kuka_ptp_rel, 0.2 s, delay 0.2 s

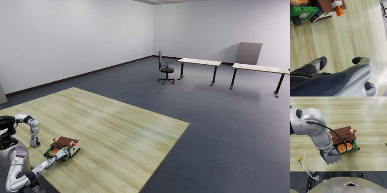R joints 39 -47 -20 -41 -34 8 -16, 243 -251 215, 73 29 -62, 68 -20 70, 41, tips -2 69 136, 0 124 134, -12 81 87, -26 81 86, -39 85 77. L joints -107 52 -94 -23 60 -70 14, 174 87 172, 42 29 -86, -78 -36 -51, 0, tips 6 88 128, 3 104 129, 12 82 88, 27 82 88, 40 85 79. Camera -206 -1270 1109, 76 50 -41, 55 -84 0

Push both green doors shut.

R: GRIP(44.4)
L: PTP_REL {A1 -0.61, A2 -1.85, A3 -2.26, A4 -6.63, A5 -1.79, A6 4.93, A7 -11.19}
